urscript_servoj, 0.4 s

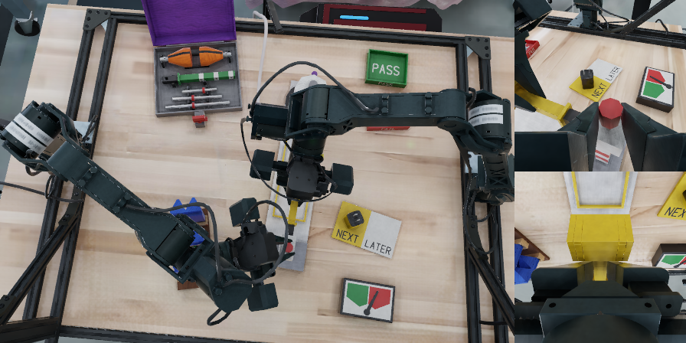R joints -3 121 103 -69 -35 -86, -81 -37 126, -58 7 -81, -10 -99 -1, 14. L joints -33 111 80 -11 -41 -31, -180 -24 162, 24 -83 -51, -96 -28 0, 18. Camera -258 27 964, 26 2 -97, 8 -100 0
servoj([-0.0459, 2.1094, 1.8037, -1.2128, -0.6157, -1.4935]) # right
rq_move(211) # right
servoj([-0.5750, 1.9412, 1.3948, -0.1968, -0.7132, -0.5412]) # left
rq_move(197) # left

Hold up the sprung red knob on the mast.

servoj([-0.0296, 2.1147, 1.8066, -1.2038, -0.6217, -1.4731]) # right
rq_move(255) # right
rq_move(225) # left
